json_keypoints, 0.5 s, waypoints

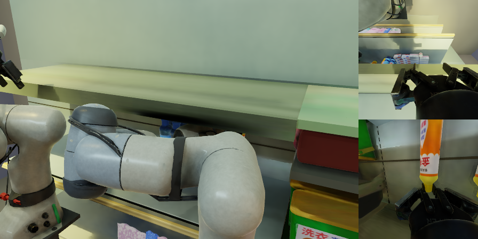R 592 -169 226, 94 -33 -9, 33 95 -1, 28. L 133 523 398, 47 0 -88, -3 100 -1, 88. Camera -440 -424 600, 84 43 -32, 46 -89 0
{"right": {"points": [478.9, -130.1, 237.2, 584.1, -191.6, 226.2, 599.6, -146.6, 226.0]}, "left": {"points": [76.4, 522.7, 503.7, 131.6, 576.8, 397.3, 134.7, 469.0, 398.7]}}

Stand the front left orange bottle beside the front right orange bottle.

{"right": {"points": [447.7, -123.4, 236.8, 552.7, -189.3, 226.0, 571.6, -126.5, 225.7]}}
